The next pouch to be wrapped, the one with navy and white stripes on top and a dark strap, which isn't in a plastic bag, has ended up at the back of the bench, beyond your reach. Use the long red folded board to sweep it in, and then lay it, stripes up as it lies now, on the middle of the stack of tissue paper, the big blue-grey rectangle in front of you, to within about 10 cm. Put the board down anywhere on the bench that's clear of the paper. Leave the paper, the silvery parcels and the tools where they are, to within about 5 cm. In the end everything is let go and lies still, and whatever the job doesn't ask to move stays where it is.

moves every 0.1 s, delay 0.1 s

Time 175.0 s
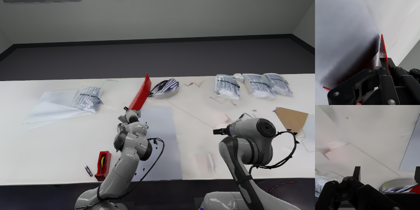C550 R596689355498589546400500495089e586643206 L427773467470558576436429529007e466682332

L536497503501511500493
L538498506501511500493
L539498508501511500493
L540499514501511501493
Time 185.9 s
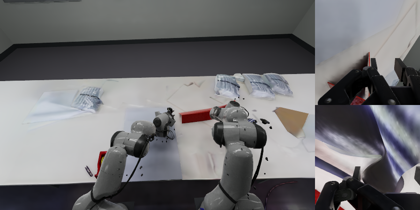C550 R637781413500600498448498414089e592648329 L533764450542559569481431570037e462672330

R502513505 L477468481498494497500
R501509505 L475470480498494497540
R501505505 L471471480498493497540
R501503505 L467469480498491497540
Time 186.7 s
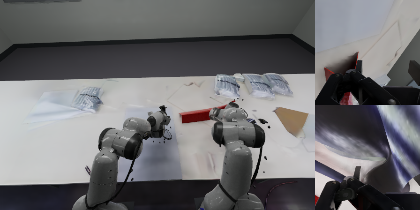C550 R638784415500600500449500414073e593650330 L516749439533562571467437571089e456650320

R500502500500500500460 L472481483499493498500
R499501499500500500460 L476482484499494498500
R499501499500500500460 L480484486500495498500
R499501499500500500460 L482486487500495497500
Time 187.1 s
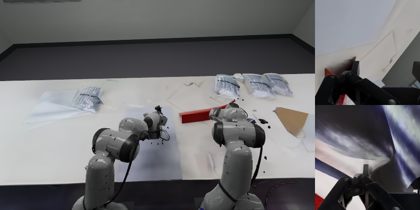C550 R638784415500600500449500414064e593650330 L509746435530564571463439570089e453644316

R499501499500500500460 L485488489500496497500
R499501499 L488488492501496497500
R499501499 L492489494501497498500
R499501499 L495489495502497498500
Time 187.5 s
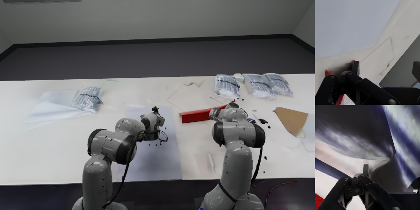C550 R638784415500600500449500414064e593650330 L503744432527565571459441570089e452641313

R499501499 L498489496502498498500
R499501499 L498489497502498498500
R499501499 L497489498502498498500
R499501498 L499490499502498498500
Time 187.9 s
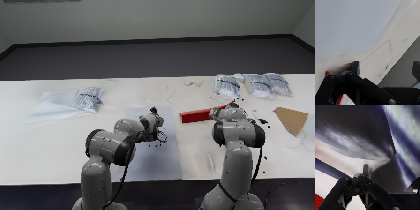C550 R638784415500600500449500414064e593650330 L501743430526566571457442569089e451639311

R499501498 L501491501502499498500
R499501498 L503492502503500498500
R499501498 L505492503503500498500
R499501498 L505493503503500498500
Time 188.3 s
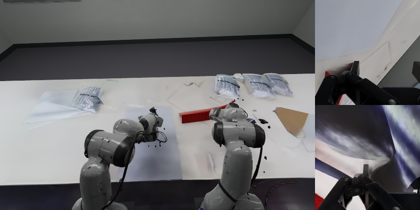C550 R638784415500600500449500414064e593650330 L500743429525566571457442569089e451638310

R499501498 L507492504503500498500
R499501498 L506494503502500498500
R499501498 L505496503
R499501498 L503498503
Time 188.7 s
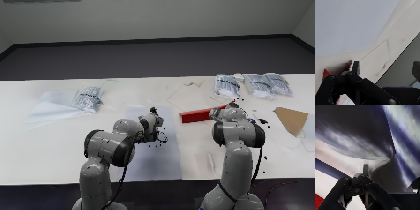C550 R638784415500600500449500414064e593650330 L501741429526564572456442568089e450638310

R499501498 L501499503
R499501498 L501500503
R499501498 L501500503
R499501498 L501500503
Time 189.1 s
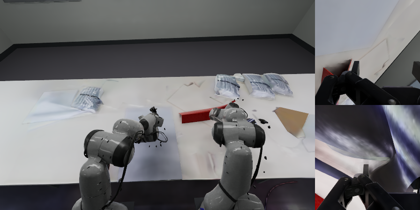C550 R638784415500600500449500414064e593650330 L501741430526564572456442568089e450638310

R499501498 L501501502
R499501498 L501501502
R499501498 L501501502
R499501498 L501502502
R499501498 L501502501
R499501498 L501502501
R499501498 L501502501
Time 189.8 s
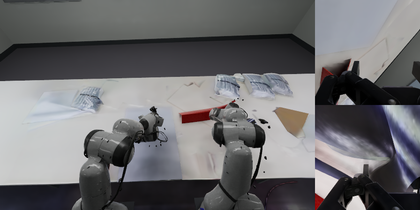C550 R638784415500600500449500414064e593650330 L501741430526564572455441568089e450638310

R499501498
R499501498
R499501498
R499501498
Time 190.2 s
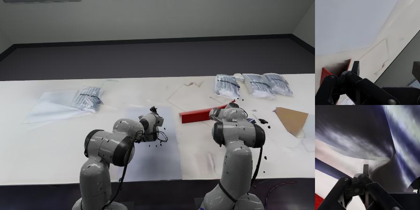C550 R638784415500600500449500414064e592649330 L501741430526564572455442568089e449638310

R499501498
R493495497 L487496492499498500500
R487489495 L474492485498495499500
R481483493 L462487478496492498500
R481483493 L465487477497492499500
R476478491 L461484472496492499500
R473475489 L460483467495491498500
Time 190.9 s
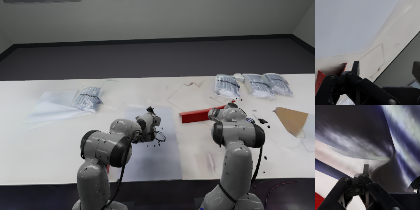C550 R634784414499600500451500413063e591648329 L493739428523564573450443565089e447635307

R469471488 L455483464494490498500
R475473489 L462486468495492499500
R472474486 L462486466495492499500
R469475484 L461486465494491498500
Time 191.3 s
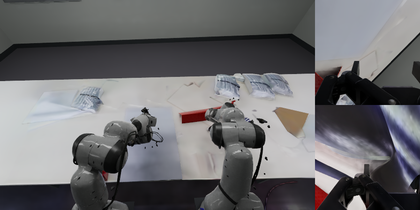C550 R625781412498600500451499413062e588644326 L483735423518566573444446563089e445630300

R464476481499502498490 L456485463494490497500
R471478484499502498490 L463488468495492498500
R468480483500502498490 L461487467495492498500
R466481482500502498490 L460487465494491498500
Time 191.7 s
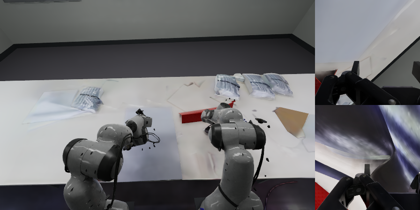C550 R615779409498600500451499413061e584640322 L473732417514568572437450559089e442625292

R461482480500503498490 L456485463494490498500
R468483484500503498490 L465487468495492499500
R466483484500502498490 L464486467495492499500
R465484483 L463486466495491498500
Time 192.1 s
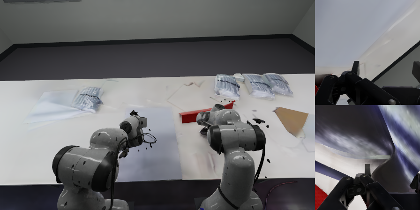C550 R604778405498600499451499413060e581637319 L464729411510570570431453556089e441622284

R460484482500502498490 L457486464495490498500
R468484485501503498490 L463488469496492499500
R466484485501503498490 L462487468495492499500
R465484484501503498490 L461487466495492499500
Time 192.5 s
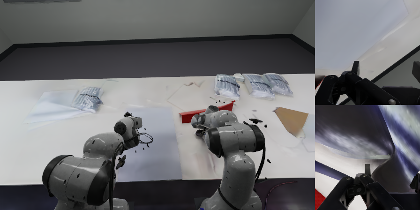C550 R593778401499600499451499413060e577635316 L454725406506573569426457552089e441619275

R461485483 L456486465495490498500
R469485486 L464488468496492499500
R467485486 L464488467496491499500
R466485485 L464487466496491498500
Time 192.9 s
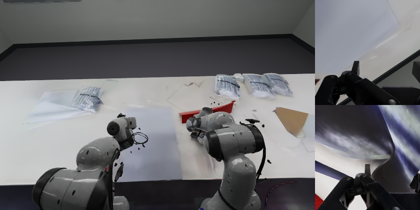C550 R581778397499600499451499413060e574633313 L444722400502575566422460548089e442618265

R461485484 L459487465495489498500
R468485487 L466489469496491498500
R466485487 L464488468496491498500
R465485487 L464488467496490498500
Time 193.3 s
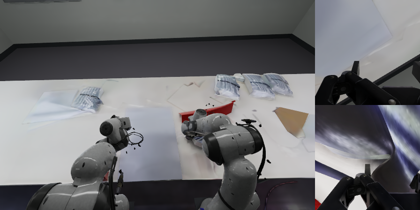C550 R570778393499600499451499413060e572632310 L434718394498577563417463543089e445618256

R462486485 L459487466496489498500
R469486488 L466489470497491498500
R468486487 L465489469496491499500
R466486487 L463489468496491498500
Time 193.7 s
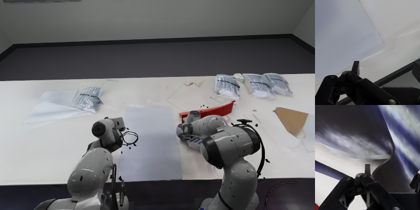C550 R559778389499600499451499413060e569631307 L424715388495579561413467537089e449619249

R462486486 L458488467495489498500
R469486489 L465490471496491499500
R468486489 L465490471496491499500
R467486489 L465490470496491499500
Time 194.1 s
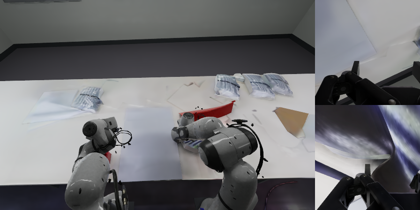C550 R547778385499600499451499413060e566630305 L414711382492582557410469531089e453621243

R462487488 L461490467496489498500
R470487490 L468492472497491498500
R467487492 L467491471496491498500
R466487494 L466491470496491498500e522510488
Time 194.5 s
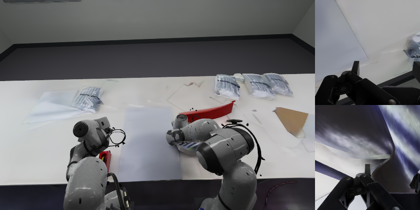C550 R536778381499600499451498413060e563630304 L404708376489583554407472524089e457622240

R461487495 L461489469495489498500e523509491
R469487499 L469490475496491499500
R467488504 L469488476496492499500
R465489508 L468487476496491498500
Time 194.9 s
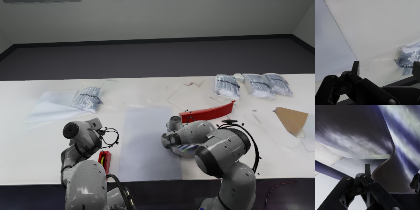C550 R525777378498600499451499413060e560630302 L394705369485585550405474517089e461624239

R460490511500502498490 L463485474496490497500
R468492511500502497490 L471488479497492497500
R467494514500502497490 L483492486498495498500
R465495517500502497490 L494496492498497499500
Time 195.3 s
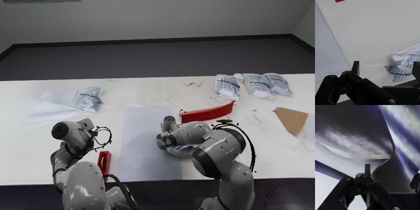C550 R514776378497600500451499413060e557632303 L384702363483587547403476510089e463624239

R460495519499502497490 L500499494
R467495517499502496490 L501499495
R465495518500502496490 L501499495
R464495520500503496490 L501499495
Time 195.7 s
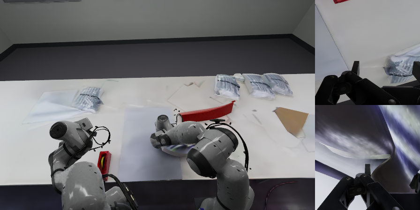C550 R502776381497600499451498413060e552635305 L384702363483587546403477510089e463624239

R459495521500503496490 L500499496
R467494519500502496490 L500499497
R465495520500502496490
R464495521500502496490
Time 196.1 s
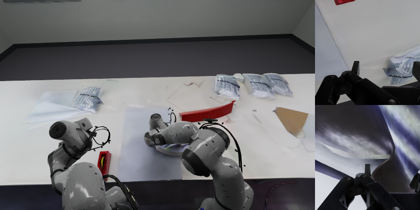C550 R491776383497600499451498413059e547640307 L384701362483588545403477509089e464625239

R459494523501502496490
R467494520501502496490
R465494520501502496490
R464495521501502495490
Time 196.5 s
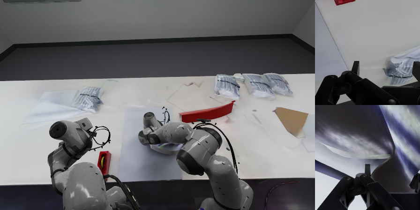C550 R479776386496600499451497413059e543645310 L385701362483588545403477509089e464625239

R459494523501502495490
R467494521501502495490
R466496521501503496490
R464497522501503496490
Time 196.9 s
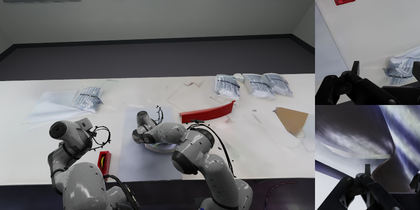C550 R468776388496600498451497413059e538651312 L385701362483588545403477509089e464625239

R459498524502503496490
R469497521502502495490
R467501521502502495490
R469503521502502495490
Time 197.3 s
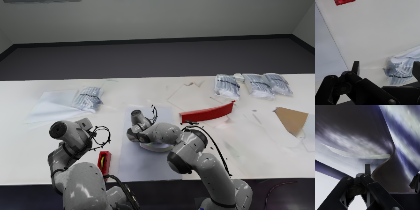C550 R457778391496600497451496413059e533659314 L385701362483588545403477509089e464625239

R469503521503503496490
R473502519503502496490
R477503517503502496490
R481503515502502496490
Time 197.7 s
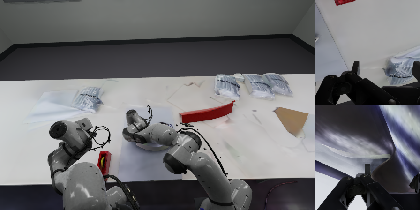C550 R449780393497600498451496413059e529668316 L385701362483588545403477509089e464625239

R484502514502502496490
R487501513502502496490
R489500511502502496490
R490500509502502496490
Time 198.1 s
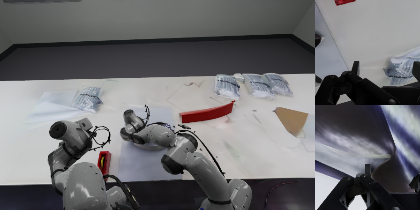C550 R445782396497600498450497413059e527675318 L385702362483588545403477509089e464625239

R491500508502502496490
R491500507502502496490
R493499506502502496490
R496499505502502496490
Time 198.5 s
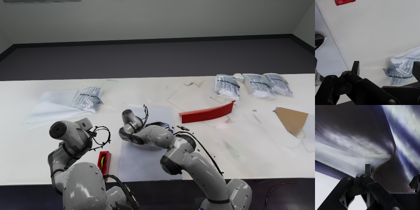C550 R442783397497600498450497413059e526679318 L385702362483588545403477509089e464625239

R499499504502502496490
R501499504502502496490
R501499503502502496490
R502499503502502496490
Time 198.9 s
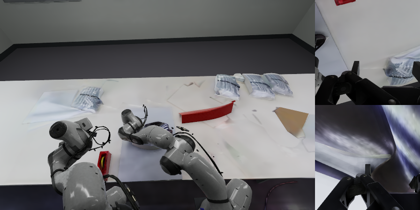C550 R441783397497600498450497413059e526681319 L385702362483588545403477509089e464625239

R502499503502502496490
R502499503501501497490
R503499502
R503499502
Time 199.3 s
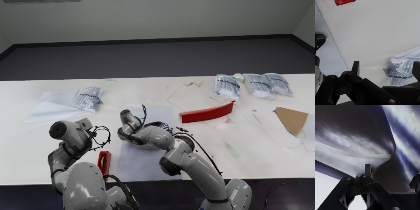C550 R441783397499600499449499414059e525683319 L385702362483588545403477509089e464625239

R503499502
R502499502
R502499502
R502499502
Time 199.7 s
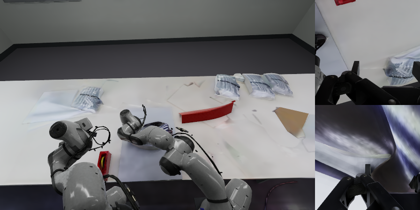C550 R441783397500600499449499414059e525683319 L385702362483588545403477509089e464625239

R502499502
R502499502
R502499501
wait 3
R501499500500500500530
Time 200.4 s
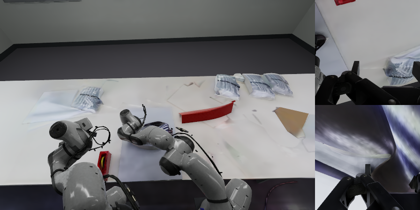C550 R441783398500600500449500414059e525683319 L385702362483588545403477509089e464625239

R501499500500500500530
R500499499500500500530
R499499498500500501523
R497499496499500501515
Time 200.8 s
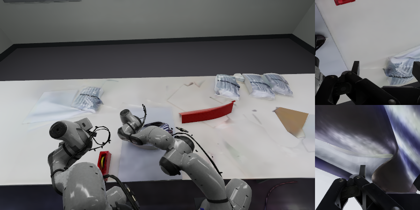C550 R442783399501600500449501414083e525683319 L384702362483588545403477509089e464625239

R497499496499500501506
R498499497
R499499497
R499499498
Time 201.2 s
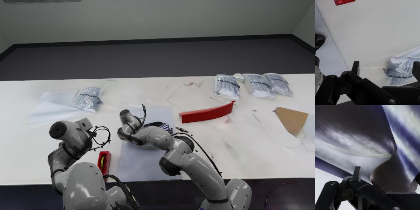C550 R441783398501600500449501414089e525682318 L384702362483588545403477509089e464625239

R499499498
R499499498
R499499498
R499499498
R500479498
R500459499
R503441498
R508432496
R521436493
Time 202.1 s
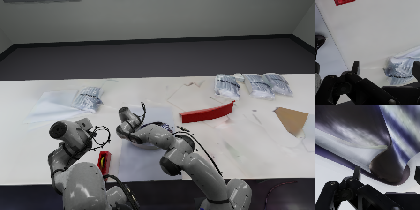C550 R440770399499600501449501414089e527676317 L384702362483588545403477509089e464625239

R533444491
R544459489
R552470487
R554477486
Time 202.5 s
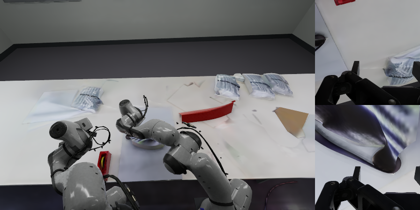C550 R450754398500600500447499415089e533661314 L384702362483588545403477509089e464625239

R554481487
R554482487
R554481488
R542485491
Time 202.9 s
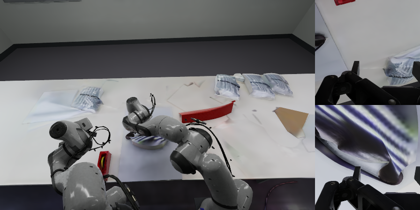C550 R462750396500600498447498415089e539649311 L384702362483588545403477509089e464625239

R541485492502498500500
R542484494502497500500
R546483494502497500500
R538485497502498500500
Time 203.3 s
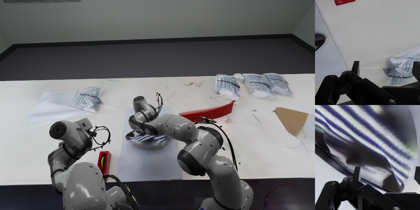C550 R474746393500600498447498415089e546641307 L384702362483588545403477509089e464625239

R539484498503498500500
R540483497503498500500
R545482497503497500500
R537484499503497500500
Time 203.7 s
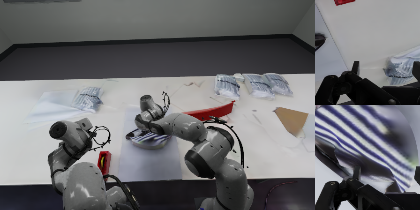C550 R486741391500600497447498415089e553633303 L384702362483588545403477509089e464625239

R539483500503497499500
R540482500503498499500
R544481500503498499500
R536484501503497500500
